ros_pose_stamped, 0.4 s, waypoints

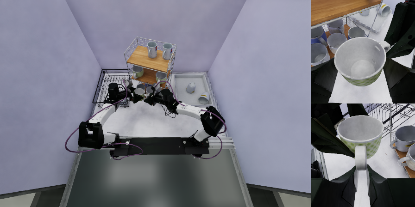R 283 70 216, 45 87 -19, 82 -49 -31, 17. L 320 121 237, 45 -88 -18, -86 -48 16, 84. Camera -181 -1 956, 50 0 -87, -1 -100 -1
right_pose: {position: {x: 0.2829, y: 0.0700, z: 0.2164}, orientation: {x: -0.713, y: -0.293, z: -0.484, w: 0.414}}
right_gripper: {position: 0.0170}
left_pose: {position: {x: 0.3204, y: 0.1214, z: 0.2371}, orientation: {x: 0.686, y: -0.344, z: 0.517, w: 0.379}}
left_gripper: {position: 0.0843}

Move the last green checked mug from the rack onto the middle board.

right_pose: {position: {x: 0.2826, y: 0.0689, z: 0.2143}, orientation: {x: -0.714, y: -0.293, z: -0.483, w: 0.413}}
right_gripper: {position: 0.0000}
left_pose: {position: {x: 0.3206, y: 0.1214, z: 0.2376}, orientation: {x: 0.686, y: -0.344, z: 0.517, w: 0.380}}
left_gripper: {position: 0.0914}
